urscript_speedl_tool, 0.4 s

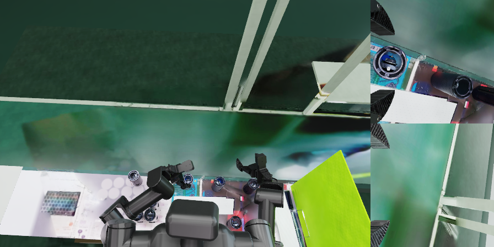R 367 1283 479, -21 58 79, 96 -2 28, 105. L 23 1306 359, 47 87 13, 28 0 -96, 86. Camera 1489, 1 88 48, 100 -1 0

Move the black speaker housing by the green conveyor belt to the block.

speedl(in_tool([0.000, 0.000, 0.000, 0.00, 0.00, 0.00]), a=5) # right
rq_move(0) # right
speedl(in_tool([0.006, -0.006, 0.009, 0.02, 0.04, -0.01]), a=5) # left
rq_move(46) # left
